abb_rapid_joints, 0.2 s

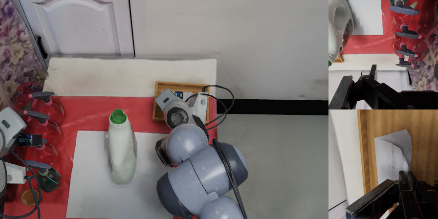R joints 49 43 -30 -117 -2 188 -55, 684 -77 48, 61 -2 -80, -80 2 -61, 8. L joints 4 -62 7 -159 1 126 8, 352 362 395, 48 -2 -88, -1 100 -3, 87. Camera -141 -60 1420, 51 2 -86, 5 -100 0
T_ROB_R: MoveAbsJ [48.9,42.7,-29.7,-116.7,-2.0,188.3,-54.8], vmax, fine, tool0;
T_ROB_R: g_MoveTo 8.5;
T_ROB_L: MoveAbsJ [4.0,-61.9,7.1,-158.6,1.1,126.0,7.6], vmax, fine, tool0;
T_ROB_L: g_MoveTo 87.4;

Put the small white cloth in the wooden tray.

T_ROB_R: MoveAbsJ [49.4,41.0,-30.0,-119.4,-1.9,188.6,-54.7], vmax, fine, tool0;
T_ROB_R: g_MoveTo 0.0;
T_ROB_L: g_MoveTo 88.0;
